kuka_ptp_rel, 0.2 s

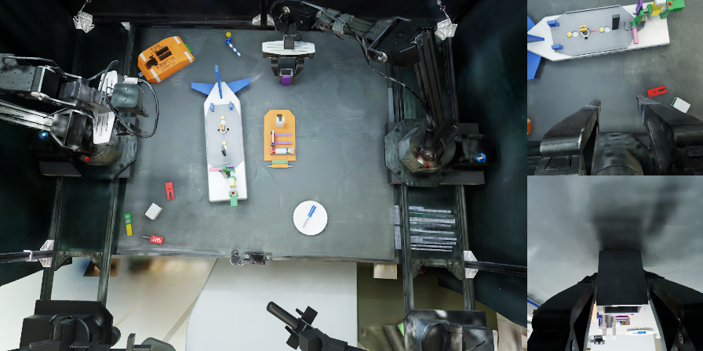R joints -41 41 -16 20 80 44, 236 -74 25, -41 1 -91, 0 -100 -1, 41. L joints -5 -49 39 2 71 -6, -5 267 258, -1 -48 -88, -100 0 1, 36. Camera -248 -16 963, 18 0 -98, 3 -100 0

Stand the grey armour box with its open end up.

R: PTP_REL {A1 -0.05, A2 -0.61, A3 0.56, A4 -0.03, A5 -0.67, A6 -0.25}
R: GRIP(58.7)
L: PTP_REL {A1 -0.01, A2 2.92, A3 1.23, A4 -3.91, A5 0.30, A6 -3.86}
L: GRIP(36.2)
